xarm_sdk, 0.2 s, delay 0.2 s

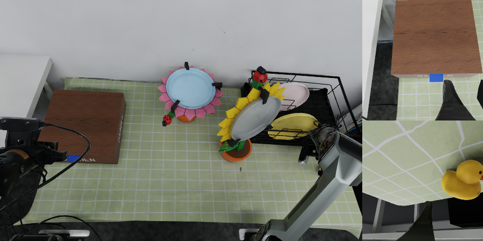R 252 -648 60, -33 -55 -77, 86 -51 0, 74. L 236 297 300, 58 1 -81, -4 -100 -4, 29. Camera 5 -2 893, 47 -7 -88, -1 -100 8
right.set_servo_cartesian([251.7, -647.8, 60.4, -179.9, 39.9, 59.4])
right.set_gripper_position(628)
left.set_servo_cartesian([236.2, 297.2, 300.4, -177.4, -35.4, -3.7])
left.set_gripper_position(246)

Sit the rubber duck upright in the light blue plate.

right.set_servo_cartesian([249.4, -651.5, 25.0, -180.2, 40.2, 59.2])
right.set_gripper_position(632)
left.set_servo_cartesian([236.2, 297.2, 300.3, -177.4, -35.4, -3.6])
left.set_gripper_position(254)
